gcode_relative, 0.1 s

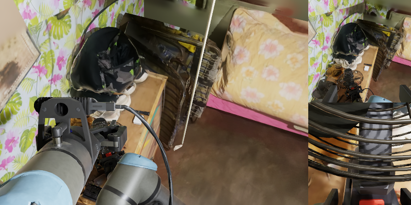R 446 225 31, 77 48 -43, 53 -85 0, 88. L 217 79 814, 70 13 -70, 18 -98 0, 87. Camera -9 -90 1313, 51 9 -85, 18 -98 0

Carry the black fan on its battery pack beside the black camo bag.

T1 G91 G1 X0.9 Y0.4 Z-0.2 A0.0 B0.0 C0.0 S87.3
